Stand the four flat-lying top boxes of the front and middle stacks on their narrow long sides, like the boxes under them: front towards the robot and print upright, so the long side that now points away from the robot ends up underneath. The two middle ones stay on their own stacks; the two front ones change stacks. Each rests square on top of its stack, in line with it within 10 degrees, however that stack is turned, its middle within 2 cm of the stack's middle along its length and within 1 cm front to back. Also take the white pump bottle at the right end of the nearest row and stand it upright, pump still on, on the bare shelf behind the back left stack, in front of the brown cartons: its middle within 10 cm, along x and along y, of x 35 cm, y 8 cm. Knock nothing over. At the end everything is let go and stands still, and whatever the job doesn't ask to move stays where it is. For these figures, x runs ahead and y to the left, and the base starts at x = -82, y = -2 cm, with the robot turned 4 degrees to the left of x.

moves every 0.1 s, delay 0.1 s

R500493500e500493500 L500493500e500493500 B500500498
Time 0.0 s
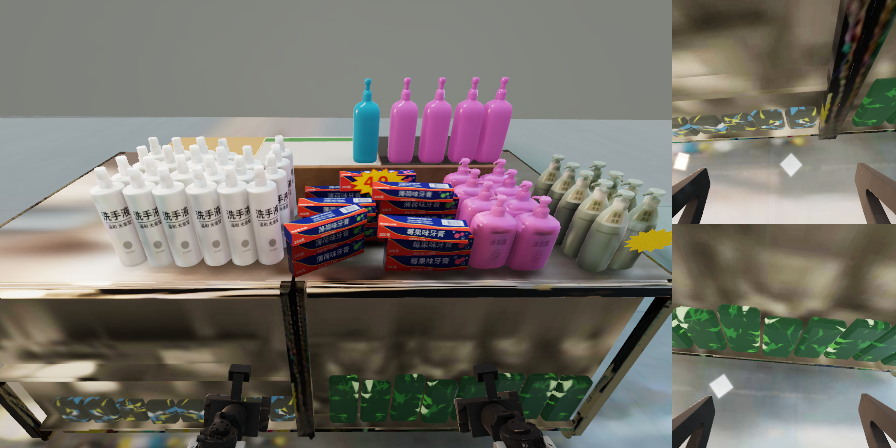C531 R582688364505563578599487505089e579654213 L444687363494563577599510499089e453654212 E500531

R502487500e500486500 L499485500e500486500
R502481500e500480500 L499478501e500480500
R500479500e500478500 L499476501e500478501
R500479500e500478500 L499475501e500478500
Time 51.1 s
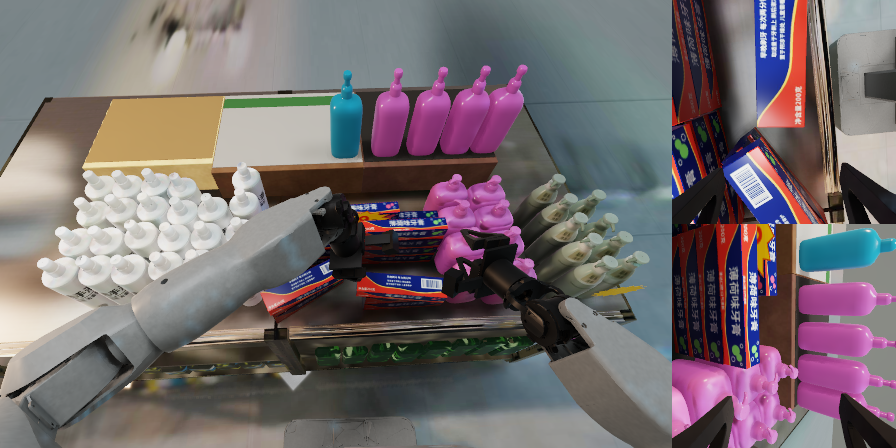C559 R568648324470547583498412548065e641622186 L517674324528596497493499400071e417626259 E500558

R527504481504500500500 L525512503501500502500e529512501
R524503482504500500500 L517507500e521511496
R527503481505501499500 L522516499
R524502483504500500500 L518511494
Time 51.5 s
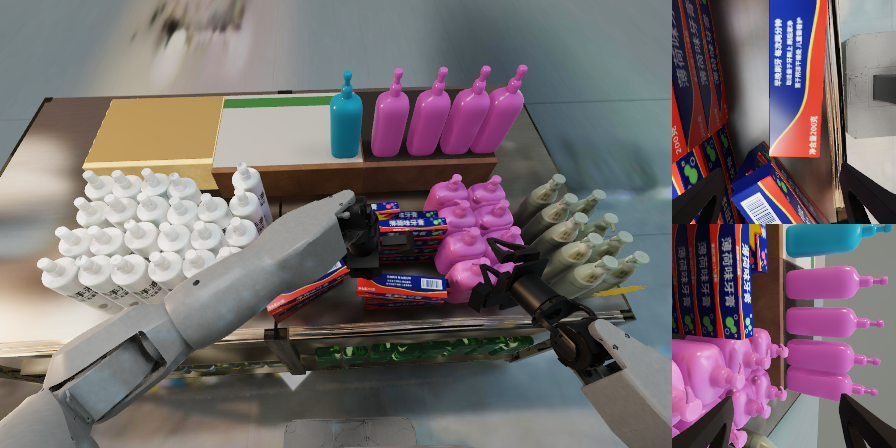C559 R579647319471539587499408540065e645615176 L525679326526597498494500400071e425630260 E500558

R535503478506500500500 L509513498
R546501473510501500500 L506512499
R549503472510501500500e500469459 L502509501e511508490
R546506470508501500500e494475460 L500503500e510508490
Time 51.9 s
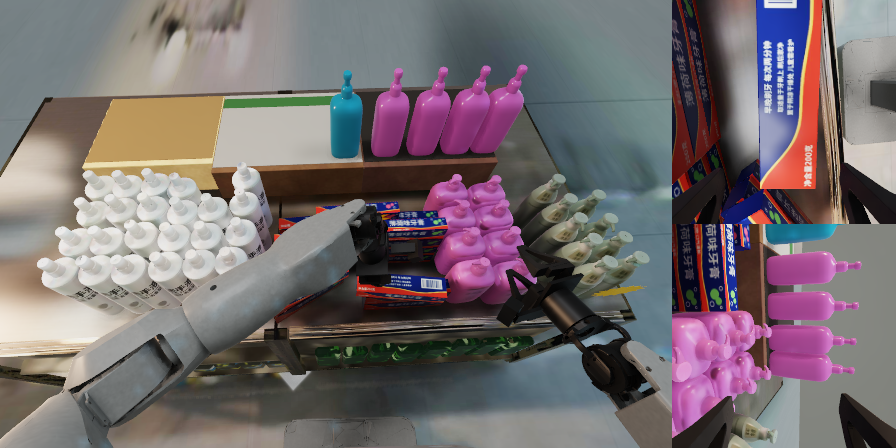C559 R591645314471528591500404529065e646607166 L527684326525597499493500400071e429632259 E500558

R531506478504501500500e494484472 L503500497
R514507486e496492485 L503499495
R501504495 L501498499
L500498500
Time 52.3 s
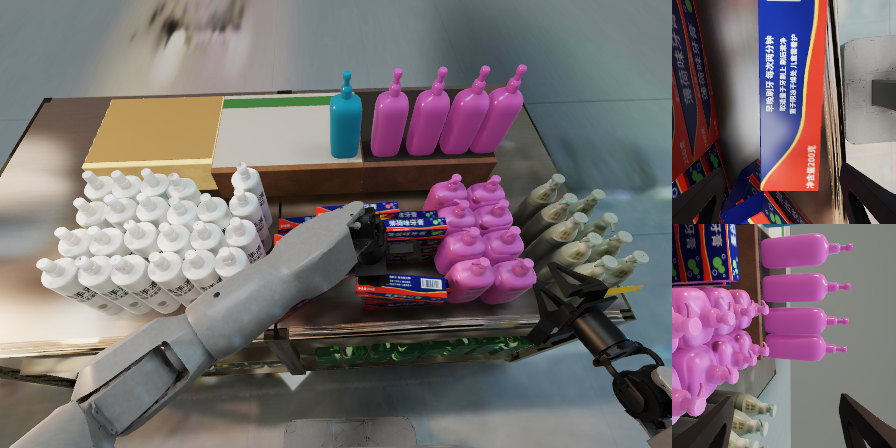C559 R600647309472525593501403526065e646603158 L528685326525597498494500400071e431634256 E500558

L500498500
L500498500
L500497499
L500498499
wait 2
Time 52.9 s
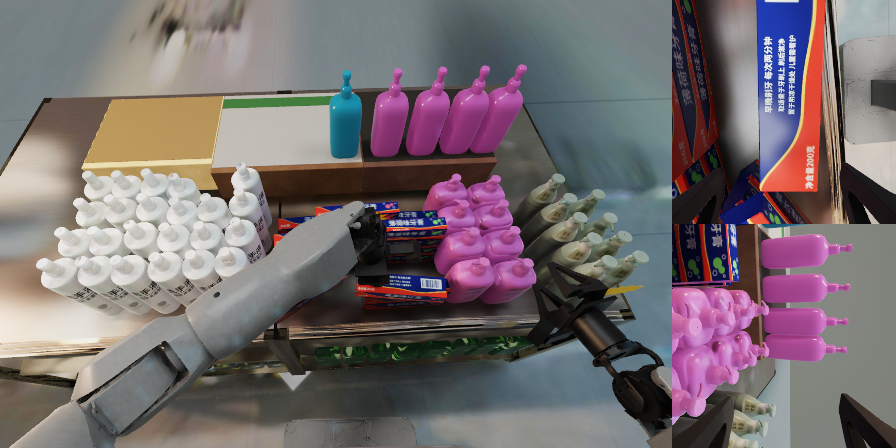C559 R600647309472525593500403526065e646603158 L528684325526597498493500400071e431634256 E500558

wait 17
L504508499
L507518497
L510528496500501500500
Re487509493 L511533494
Re483512492 L510530496e522512485
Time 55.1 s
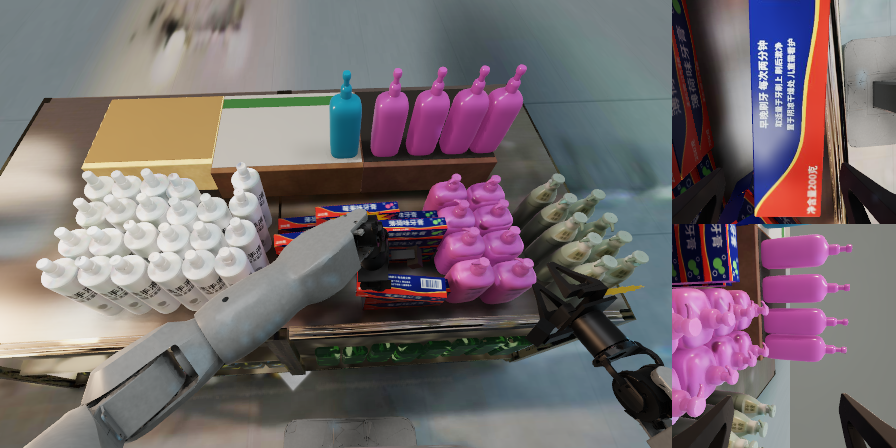C559 R599647309471525592499403526065e644604158 L530694324526597498493499400071e435637254 E500558

L509526498e522511486
L510520497
R501498501 L508517497
R501498500e490506496 L504507500500500500461
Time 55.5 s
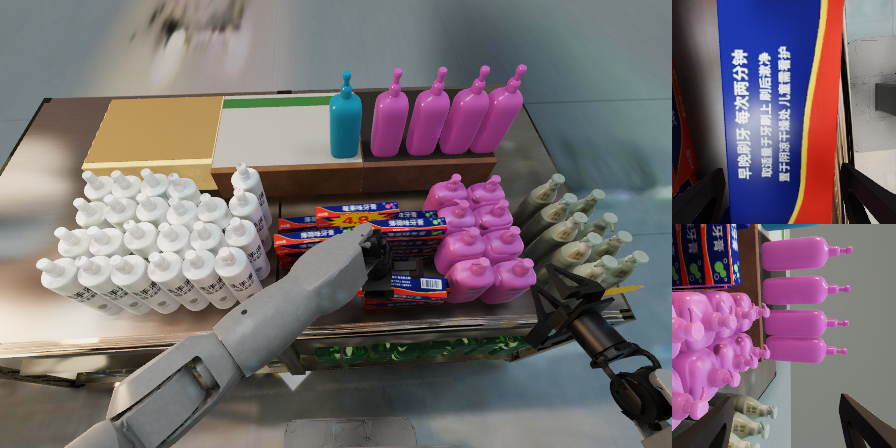C559 R599647308472525593501403526065e641607156 L533703323525597497492499400071e441640250 E500558

Re490506496 L501501501500500500461
R501498500 L501498502501500500475
L501498502501500500485
L501498501500500500485
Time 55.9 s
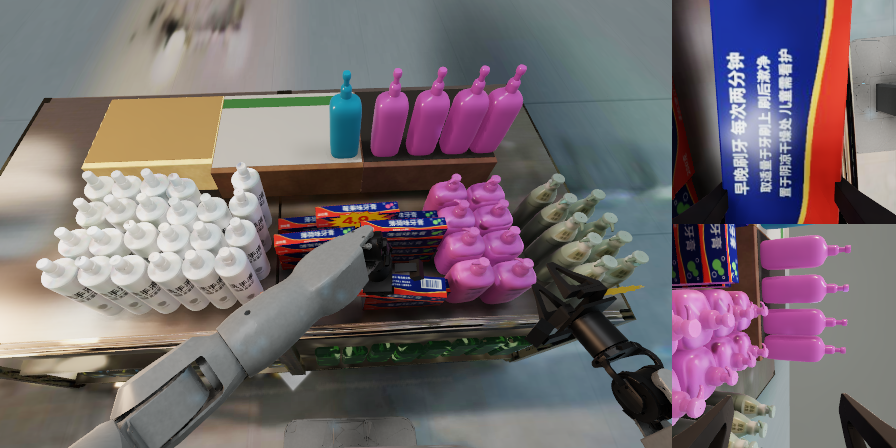C559 R600647308472524593500403526065e639608155 L533704323525597497493499400047e442641250 E500558

L501498501500500500485
R489501504500500499500 L501491501
R478502508501500498500 L501482501
R462501515502499497500 L499464504e496496503
R456499519502499497500 L497449509501500498490e494494507
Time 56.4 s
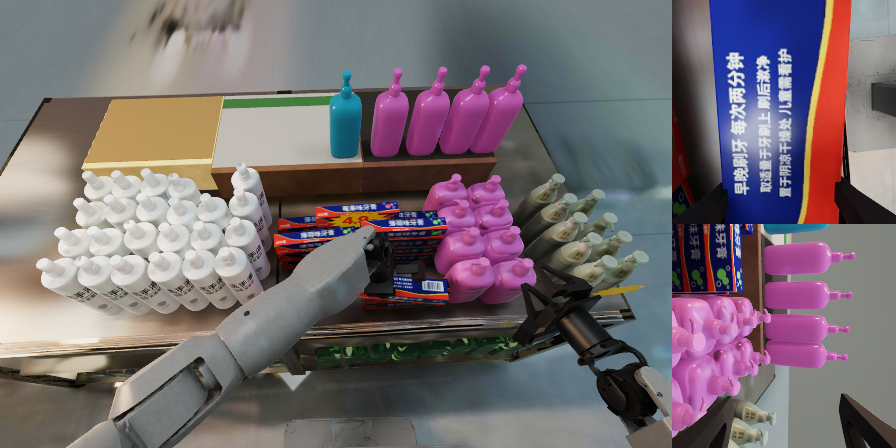C559 R591649310472526593497403526065e637613159 L533700321524597494491496400047e440640251 E500558

R452498522502499497500e483531525 L487449523499497495490
R453496523503500497500e480532526 L478456528495496494490
R452497523503500497500 L468462536494495495490
R452498522503500497500 L466462539494495495490
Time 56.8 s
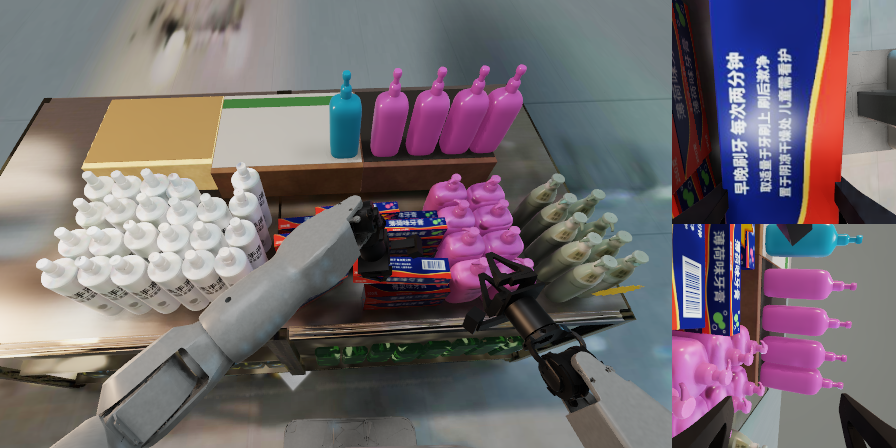C559 R570651317471525592491403524065e630624168 L526682330532594490496491401047e437637255 E500558

R454499523503500497500 L469462535493496494490
R454500523502500497500 L470462535493496494490
R453500523502500497500 L476467529494497495490
R453499523503500497500 L480471526496497496490e485479521
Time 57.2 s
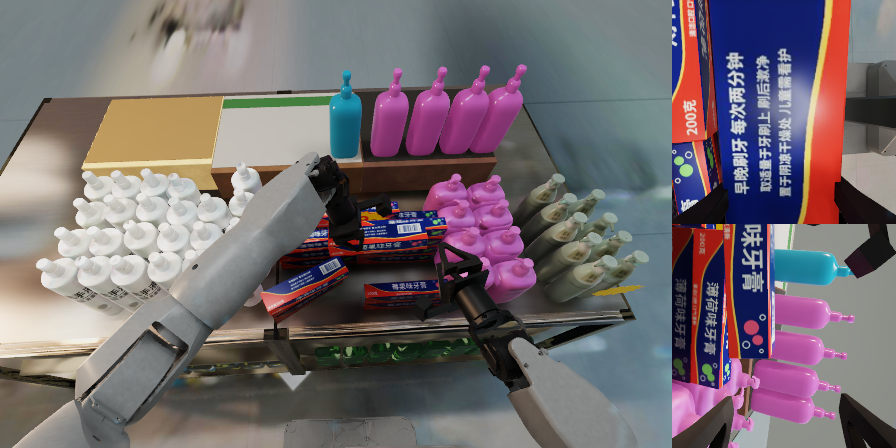C559 R551653324472525593485404522065e620635179 L513670342540590482501480402047e431631262 E500558

R460498519502500498500 L490482514498499497490e485482515
R468499516501500499500 L496489508
R484498509 L498495505
R496499505 L501496502
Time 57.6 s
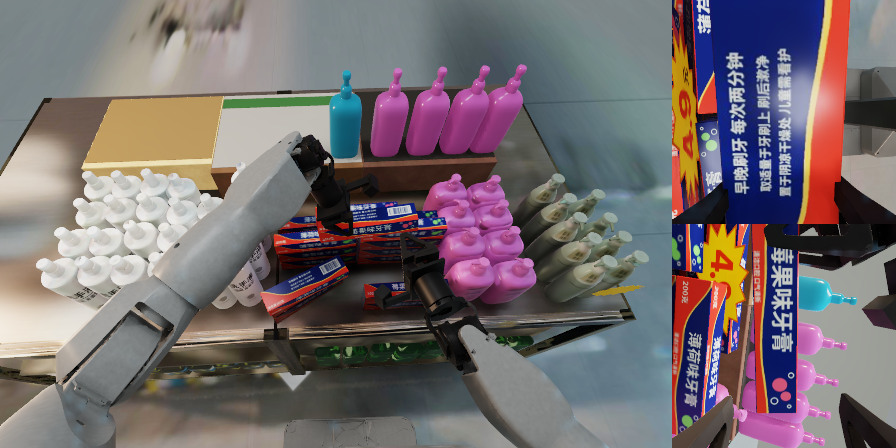C559 R536653329471524593483403520065e612642187 L510666345542589481502478403047e428627266 E500558

R501499501 L503496501
L502496501
L502495501
L503495501
L502495501
L502495501
L503495501
L502496501
L502496501
L503495501
L502495501
L503495501
L502495501
L502495501
L503496501
L502495501
L502495501
L502495501
L502496501
L503495501
L502496501
L502496501
L502496501
L502496501
L502496501
L502496501
L501496501
L501497501
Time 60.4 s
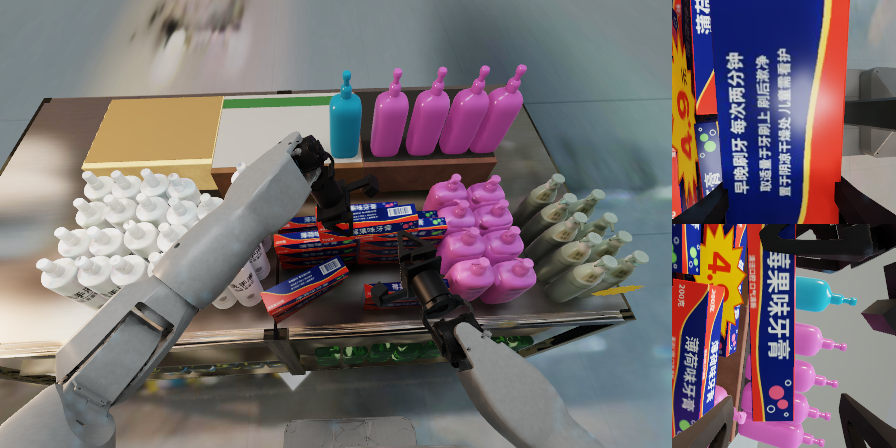C559 R536653330471524593483403520065e611642188 L511666345542589480501478403047e428627266 E500558

L500497502
L500497502
L500497502
L499498501
L499498501
R499503508 L499498501
R497508517 L499498501
R494512528499501500500 L499498501
R491510535 Le491491505
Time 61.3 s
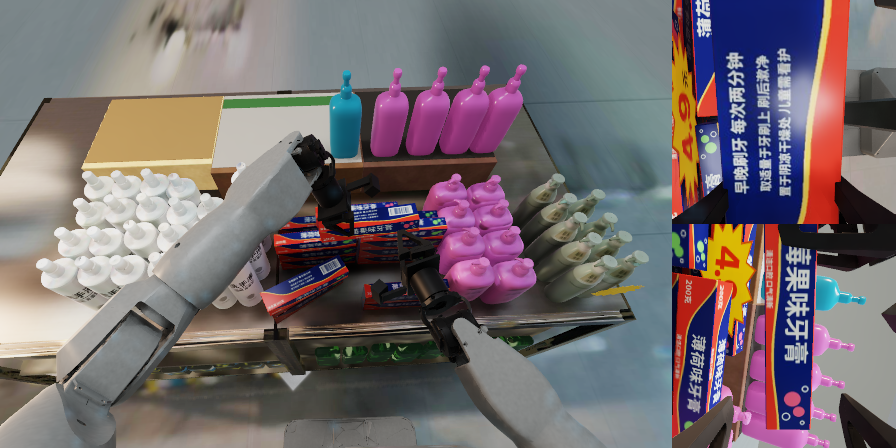C559 R537658335473526593482404521065e608644192 L511666345542589480501478403047e428626266 E500558

R489506533 Le489490506
R490504529 L496498502
R492501523 L495498504
R491500518 L498499501
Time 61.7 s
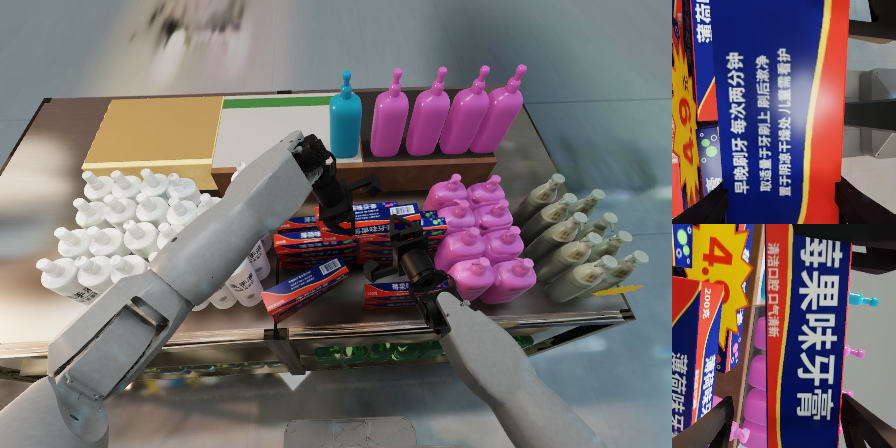C559 R535661346474526593482404521065e603647200 L511665346542588481501478402047e426624268 E500558

R494499510500499501460 Le494494502
R495498504500499501460 Le495494502
R497498501500499501466 L498498501
R497499500500499501482 L498498500
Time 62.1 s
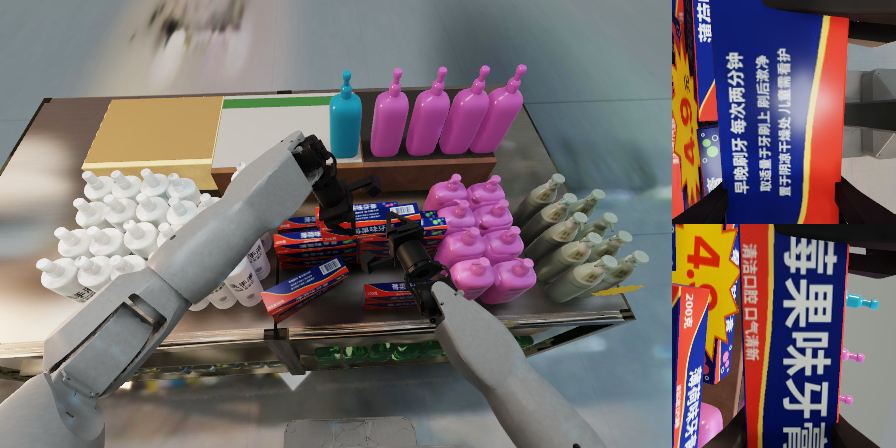C559 R533661349474525593482404521034e601648204 L512666345542588481501478402047e425624268 E500558

R497500500500499501483 L498498500
R497500499499499501484 L498498500
R498500499499499500485 L498498500
R498500499 L498498500500500500529
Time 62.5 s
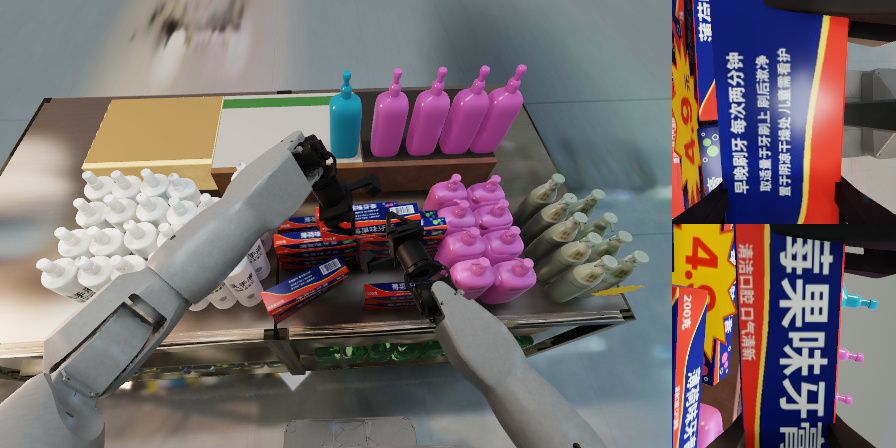C559 R533660349473525593483404521032e601648204 L512666345542589481501478402047e425624268 E500558

R498500500 L498498500500500500529
R497498500 L498499500500500501521
R497494501 L499503499
R497492501 L499503499
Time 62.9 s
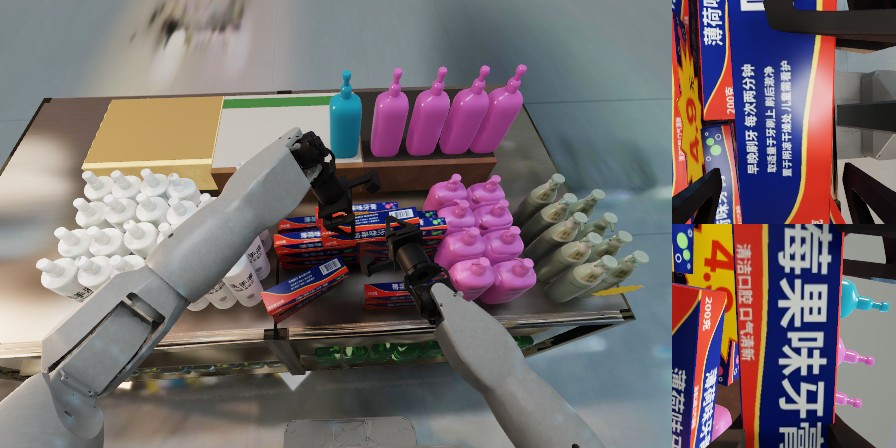C559 R533664348473528592481405523032e601648203 L512664346543588481501479402074e425623269 E500558

R497492501 L499504498
R498492502 L499504498
R498492502 L494494500
R497492501 L489484503
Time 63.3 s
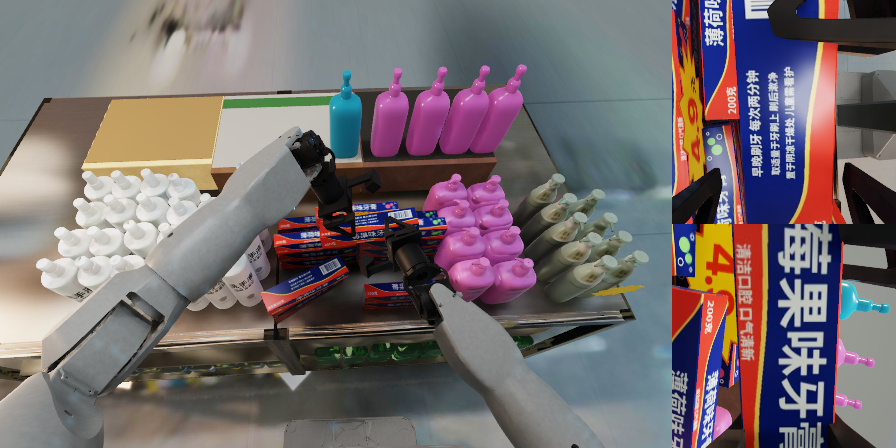C559 R533664348473528592481405524032e601648203 L511663346543588480501478402074e423622269 E500558

R504492498497500502490 L475482498502496503500
R511492494491501503490 L464484493503492504500e460486488
R521490490485502503490 L456504481504490506500e454492473
R528490488481502503490 L452525473504488508500
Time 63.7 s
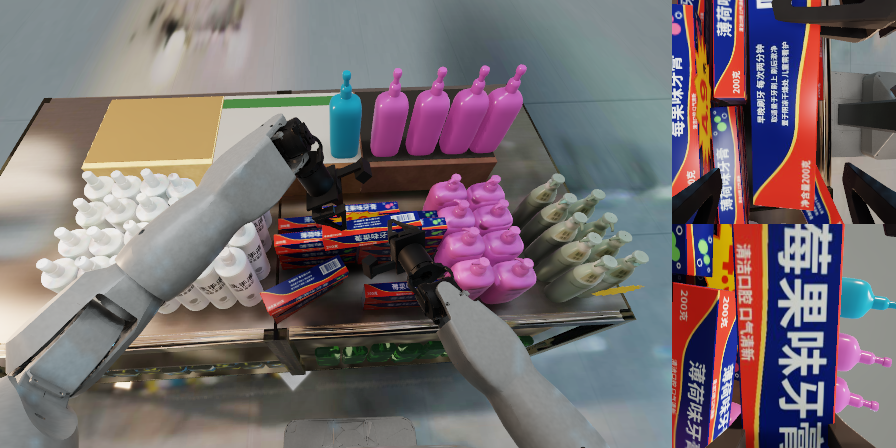C559 R536665346474539588484408535032e603647202 L504654345543589487507482402074e415620266 E500558

R530489487480502504490 L456534465503487508500
R529490487479502504490 L460536460501488508500
R527491486479502503490e522491512 L462533462502488507500
R527490488479502503490e522490515 L460530465503488507500
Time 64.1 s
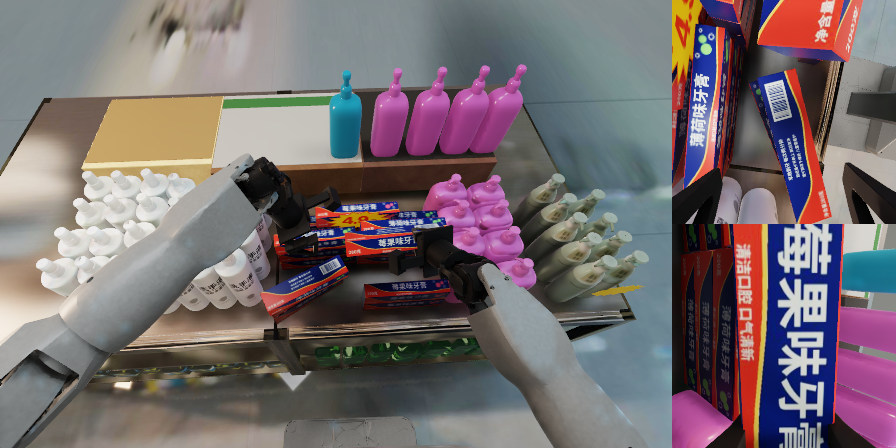C559 R550666338475569568489428569032e610644204 L485665333534594499527489404074e403623248 E500558

R530488490480503503490 L459533461504485507500e528551412
R532487492481503503490 L455539449504483508500e531550398
R528490490479502504490 L452550447503482509500e531545396
R529492489478503503490 L449557448503481509500e532540396
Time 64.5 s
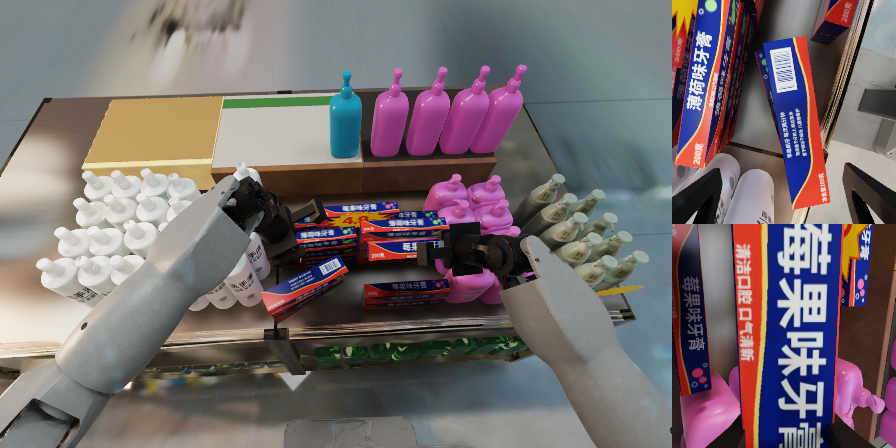C559 R562665331474587542494455589032e617641210 L479668329531595506534495406074e407632234 E500558

R526491494483503502490 L457556456502484508500e535536409
R521491497487502502490 L466555463501487507500e538532423
R510494499494501502490e515490510 L476546468500490506500e533524439
R503495502e511492505 L485535474499494504500e524516456
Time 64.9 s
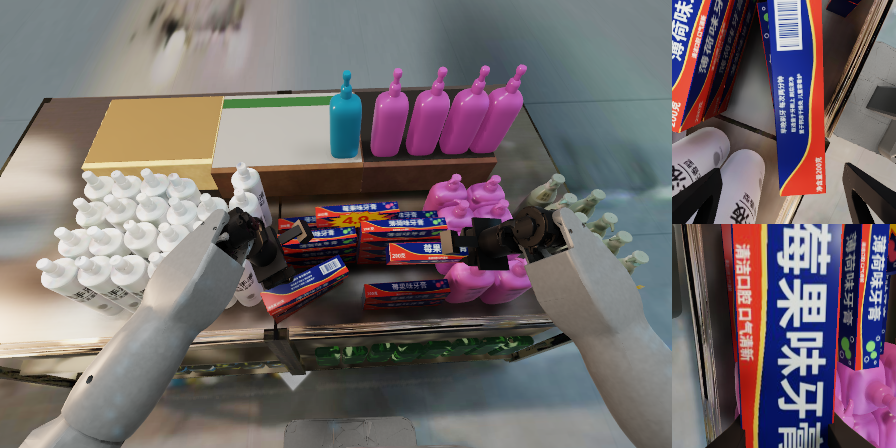C559 R571664328474593524499475597032e622639216 L471678323524596512545500411074e413639219 E500558

R501495503 L495522480498497502500e514508474
R498495502 L502510489
R497495502 L501502498
R497495502
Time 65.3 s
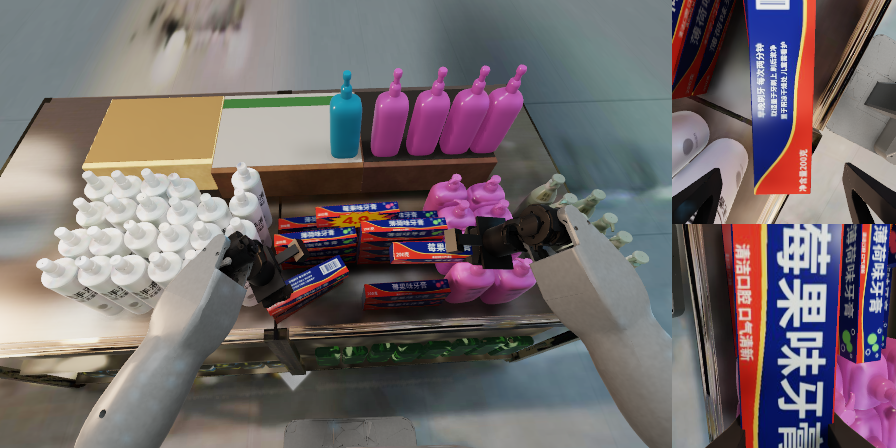C559 R572664328474594524498474597032e624638216 L470684318523597511548499412074e418642211 E500558

R497495502 L499502499
R498495502
R499496501
R499498501
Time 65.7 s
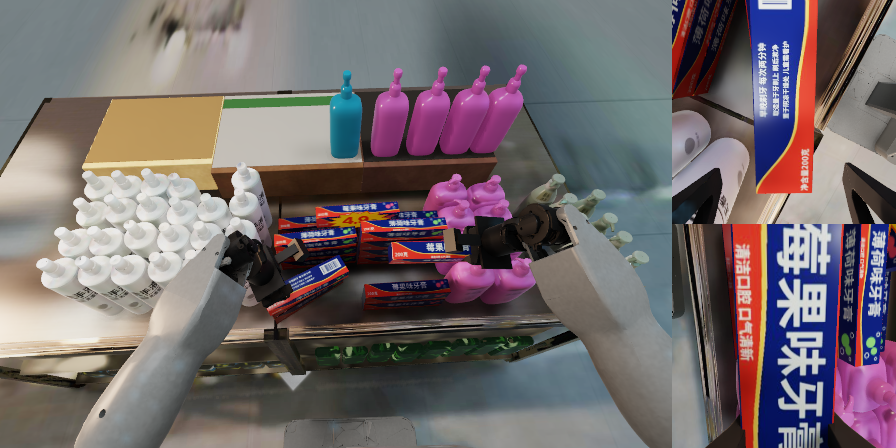C559 R571664328474593524498474597032e624638217 L470684318523597511548499412074e418642211 E500558

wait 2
L502509501
L504519502
L508529501e531512491
Re510492503 L512533500e539514490
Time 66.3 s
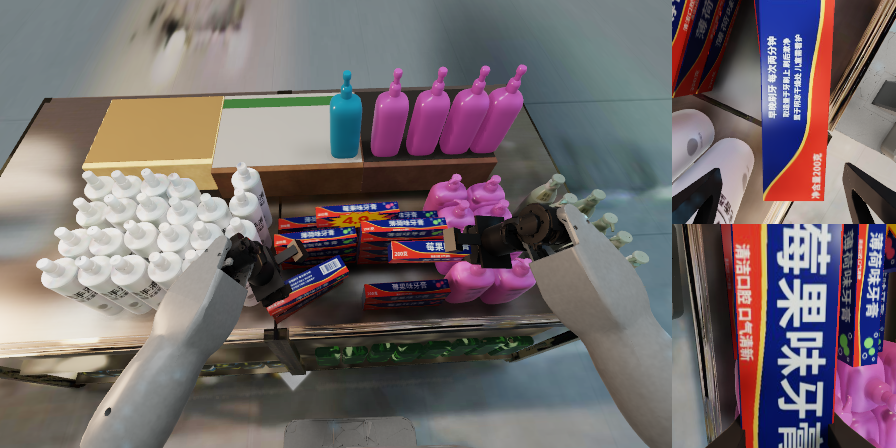C559 R571663329474593525498474596032e625637217 L469690320520597513548502412074e422644211 E500558

Re513491503 L515532499
R504498499 L514527499
R506498500 L508519500
R503497501 L504515501e525506495
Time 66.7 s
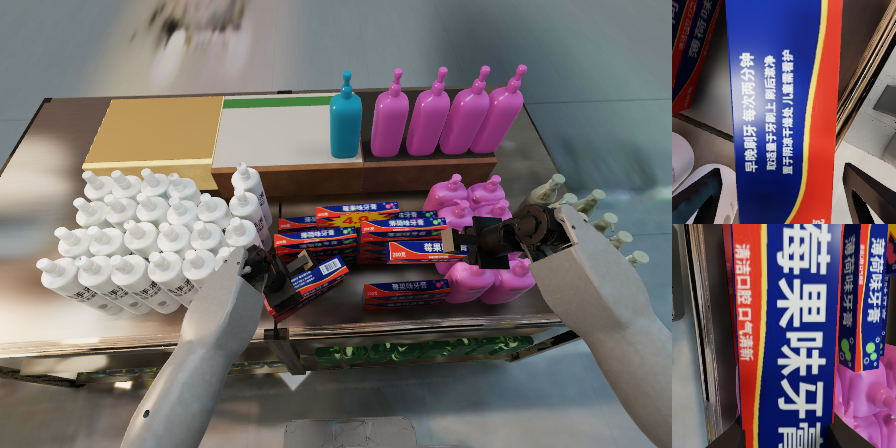C559 R570664328473593525498474597032e627636217 L473702320522597512548500412074e433648209 E500558

R502498500 L504507500500500499460e521504495
R502498500e507494502 L508502498499500498460
R502498500e507494502 L508500496499501498471
R504497501 L501499499500500499484
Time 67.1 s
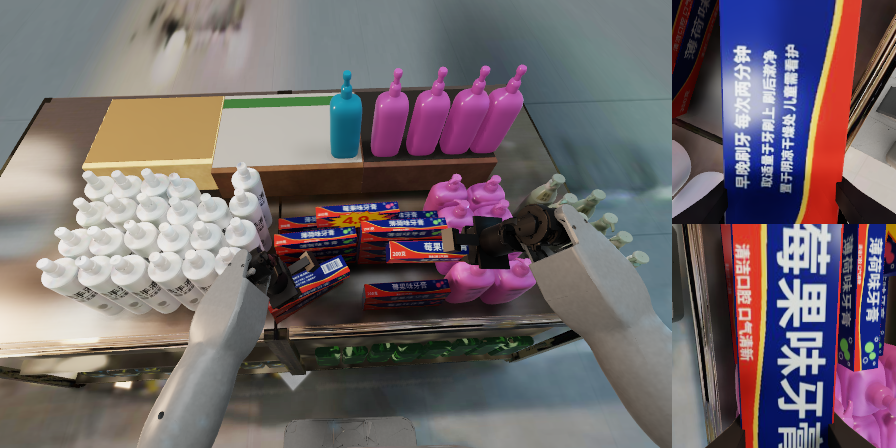C559 R570664328473593524498474597032e627635218 L474704321522597512548500412048e438649208 E500558

R503497501 L501499499500500499484
R502498500 L501499498499500499484
R490498502502497500490 L501491498
R477498504504495500490 L501482498
R460498508507492501490 L502464503500502499490
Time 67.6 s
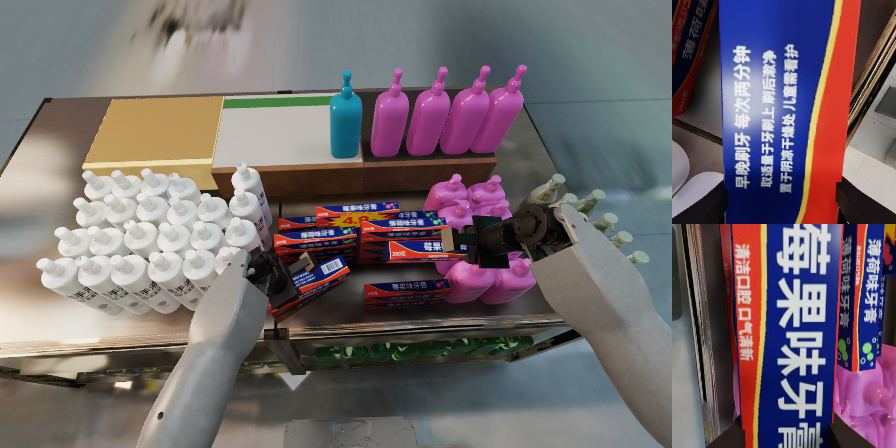C559 R568663329473593526496471596032e626636219 L474702319523597511548498412048e437649209 E500558

R446498509509490503490 L502450509500503499490e494497514
R442497510509489504490 L503451530499507497490e497495538
R444496511509489503490 L507458549499510494490
R445496512510490502490 L510462558497514492490
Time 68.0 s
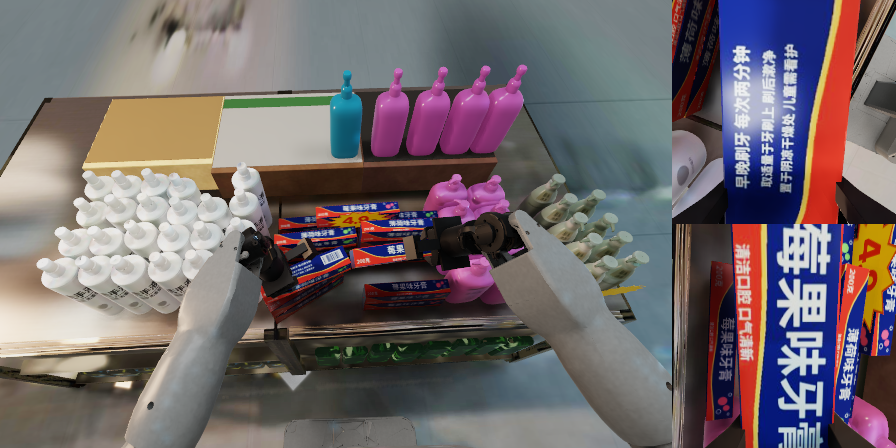C559 R547664331465588531484462591032e619639222 L474690324525597506543495410048e434648216 E500558

R446496514510490503490 L510461560497515492490e493479577
R444497512509490503490e479505518 L510460563496516492490e491472582
R444497511509490503490e479503519 L509457566495517491490e492465588
R446495513510490502490 L508454572495518491490e495457593
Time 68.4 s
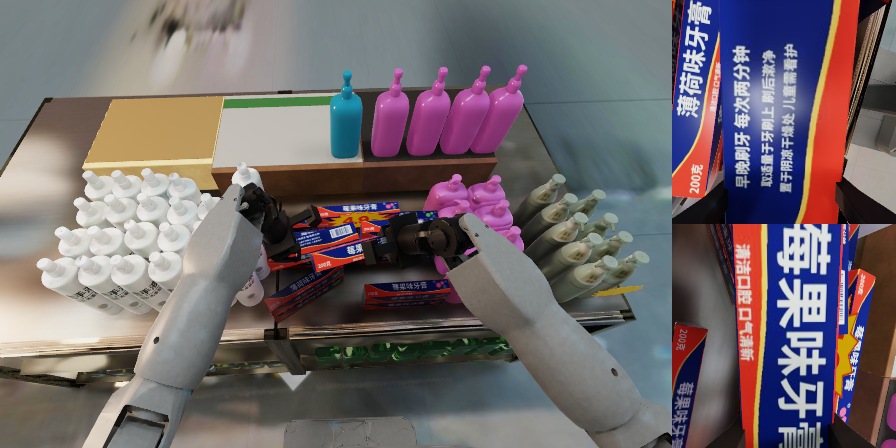C559 R521665335455582537472448581032e608643229 L479681341534594496526487404048e433642239 E500558

R445496512510490503490 L508450578494520490490e501449599
R444496512510489503490 L509450575494519490490e503445596
R444496512509489503490 L508450572495518491490e505442592
R448500511506491501490 L506457558496515492490e500449574
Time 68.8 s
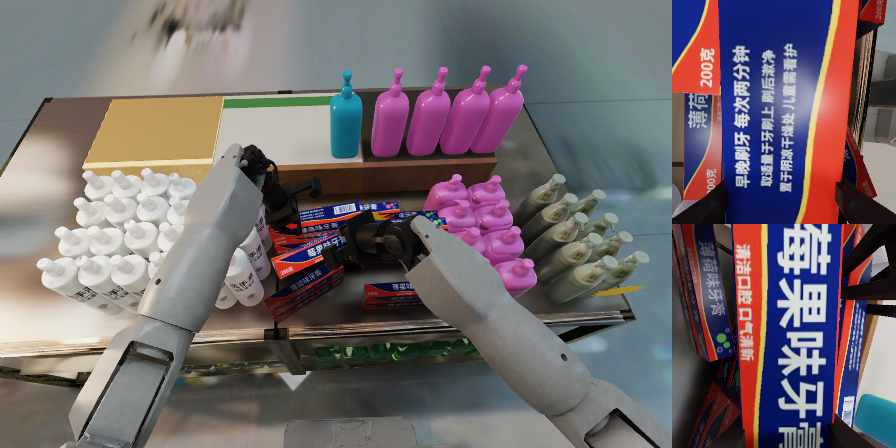C559 R499665338446575539463438569032e598645236 L481674355539591487512481403048e432634257 E500558

R453503511503492500490 L503463545497511494490e494456557
R473508507497495497490 L500470533499507496490e489463541
R491511505493498495490 L496477521500503498490e485472526
R500505504496500496490 L493484513
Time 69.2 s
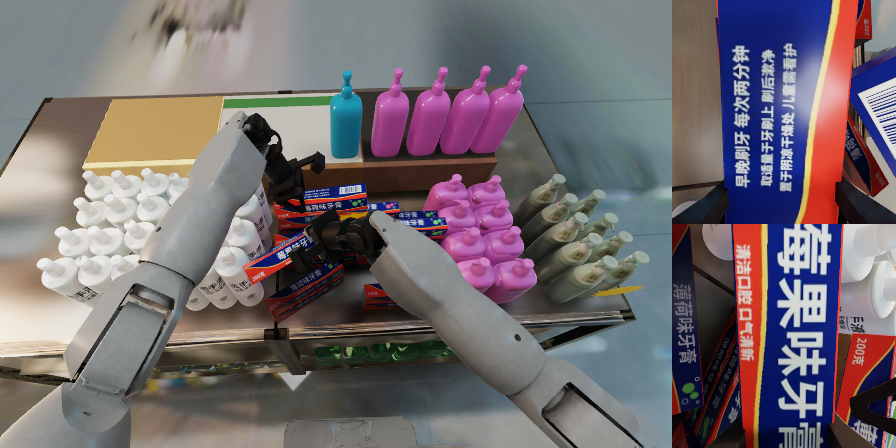C559 R487669340446577533456440566032e590645242 L483668364542589480501478403048e431625270 E500558

R501501503 L494492504
R500498500 L500497499
R499498499 L503497499
L504497499
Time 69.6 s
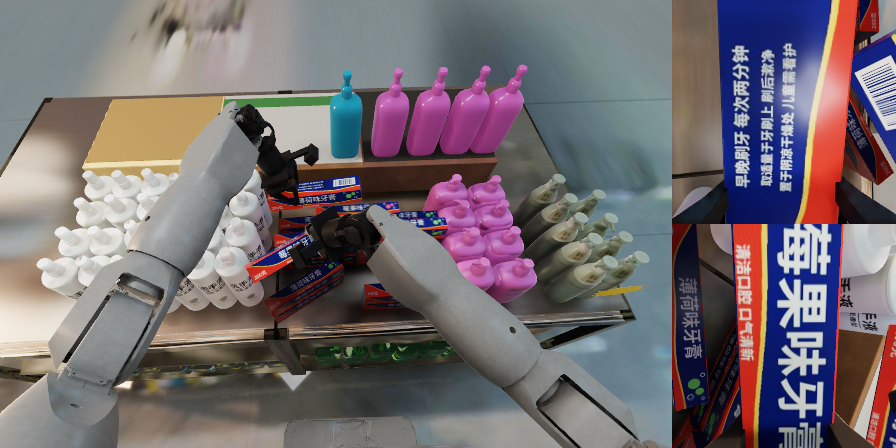C559 R488670341448579532454443568032e589644244 L479667366541589481502479402048e428622272 E500558

L504495500
R500498500 L504495500
R500498500 L503495500
L503495500
L502495500
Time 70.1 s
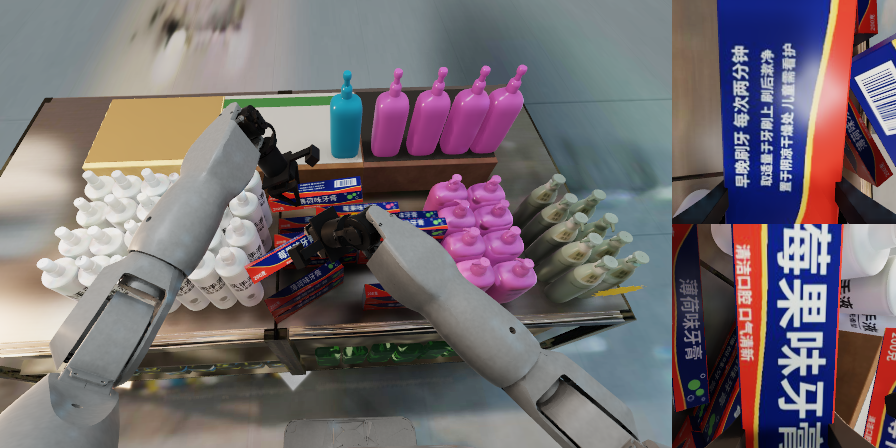C559 R487670341448579532454442568032e588644244 L480666366542589481502478402048e428622272 E500558

L501496500
L501496500
L500496500
L500497500
L500497500
L500497501
L500498501
L499498501
L500498500
L500498500
L500498500
L500498501
L500498500
L500498500
L500498500
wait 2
R503504496495500497490
R507510491490500494490
R511517486485500491490
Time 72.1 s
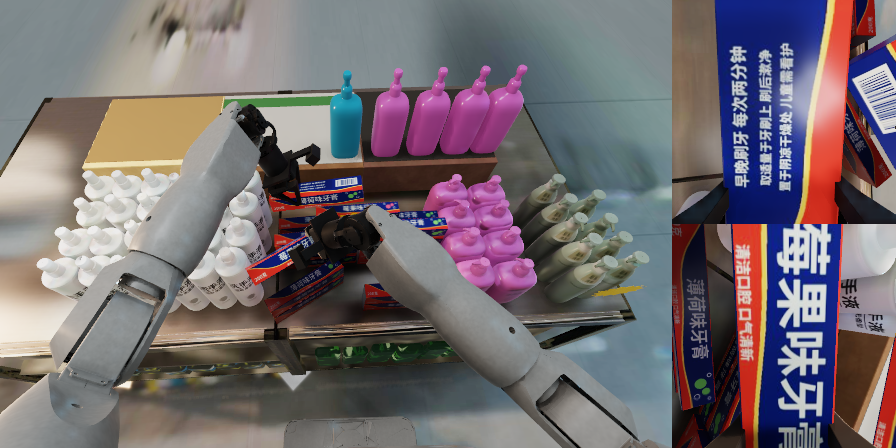C559 R489673338452584526451449571032e588644245 L481666366542589481502479402047e428622272 E500558

R512520483482500489490
R508527488481500488490
R504531495482501489490
R498533501484501491490
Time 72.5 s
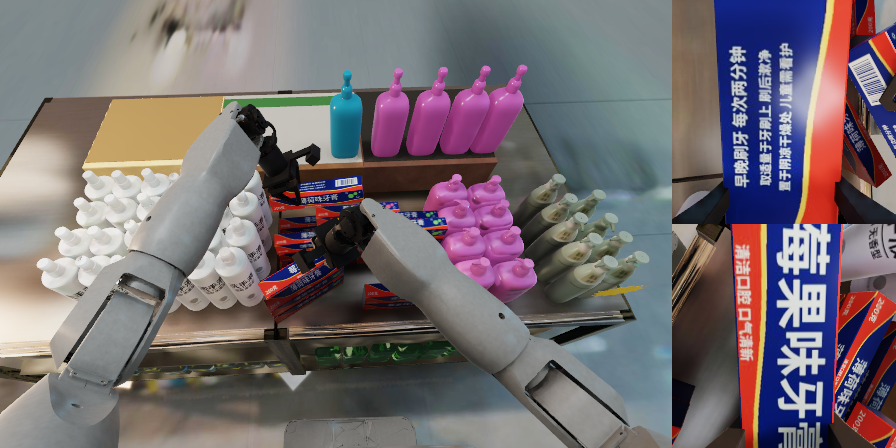C559 R494682334465593507447474580032e585643249 L480666366542589481502479402047e428622272 E500558

R496534503486500492490
R495531503488500493490
R496526502490499494490e484489522
R497517501494499497490e494491515
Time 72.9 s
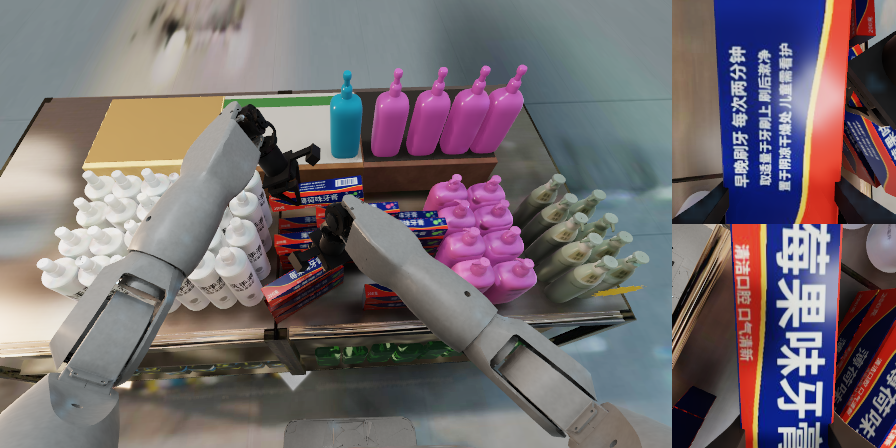C559 R493699334477597489445497584032e576640256 L480666366542589481502479402047e428622272 E500558

R501509503
R502504503
R502504500
R501502499499500500529
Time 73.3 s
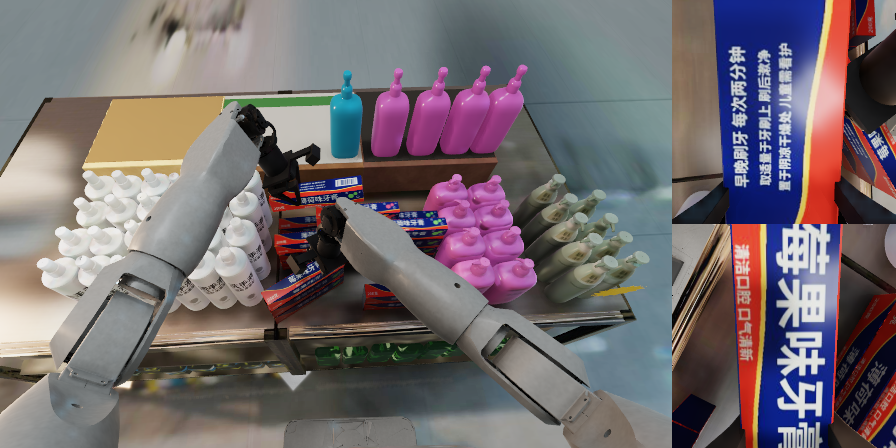C559 R492702335478597487445498583032e575639259 L480666366542589481502479402047e428622272 E500558

R501501499499500500529
R501500499499500500521
R502500498
R502501498
